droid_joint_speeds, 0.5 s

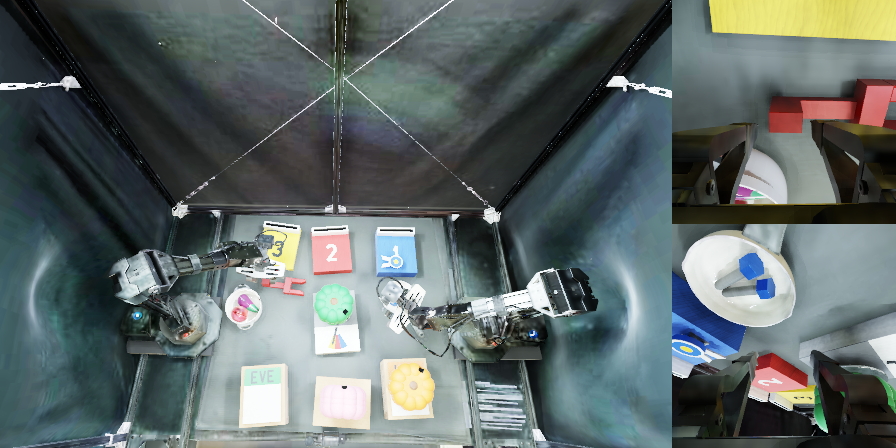R joints 5 -18 55 -49 38 76, 67 -173 100, 43 42 -80, -80 58 -13, 48. L joints 33 -1 41 0 49 -53, 145 236 43, -1 1 -100, -8 -100 -1, 40. Camera -227 4 1244, 44 0 -90, 1 -100 1

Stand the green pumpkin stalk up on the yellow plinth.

[-0.22, 0.32, -0.15, -0.63, -0.65, -0.54, 0.00, 0.13, -0.29, 0.04, -0.68, -0.04, 1.17, 0.26]
